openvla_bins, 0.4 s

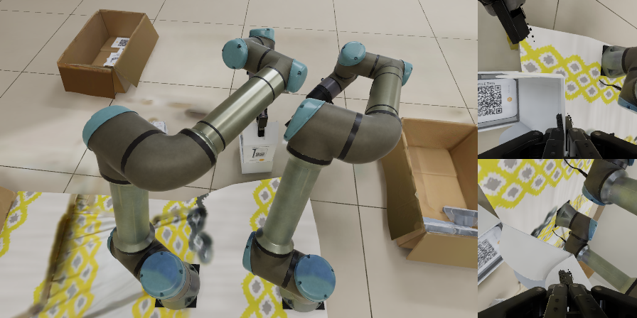R 183 -124 964, -74 67 -6, 10 3 -99, 0. L 76 -90 920, 3 89 45, 5 45 -89, 2. Camera 1005, -1 -54 -84

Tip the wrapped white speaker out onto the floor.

138 131 143 99 154 127 0 125 110 126 125 147 159 0
